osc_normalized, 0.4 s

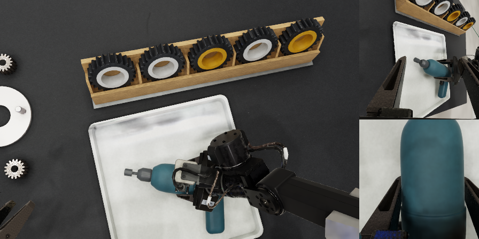R 277 -86 43, 1 58 -82, 97 -20 -13, 66. L 251 201 221, 76 -47 -44, 4 -65 76, 61. Camera 304 -4 738, 16 -11 -98, -3 -99 11

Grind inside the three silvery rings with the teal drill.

[0.000, -0.005, -0.054, -0.003, 0.001, -0.006, 0.36, 0.000, 0.000, 0.000, 0.000, 0.000, 0.000, -0.29]
